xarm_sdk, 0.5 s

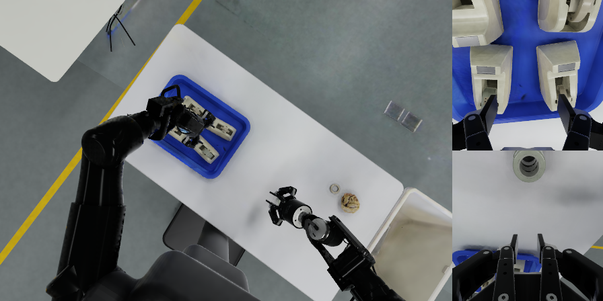R 282 -64 128, -6 42 -91, -99 -14 0, 29. L 342 261 90, 6 -31 -95, 100 -5 8, 71. Camera 306 148 1003, 3 2 -100, 56 -83 0
right.set_servo_cartesian([281.7, -64.4, 127.9, -179.8, 24.9, -81.8])
right.set_gripper_position(282)
left.set_servo_cartesian([341.6, 261.1, 89.9, 175.2, 17.8, 85.6])
left.set_gripper_position(692)

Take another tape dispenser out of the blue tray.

right.set_servo_cartesian([281.9, -64.4, 128.0, -179.8, 24.8, -81.8])
right.set_gripper_position(286)
left.set_servo_cartesian([375.7, 261.5, 83.5, 171.2, 16.3, 90.1])
left.set_gripper_position(704)
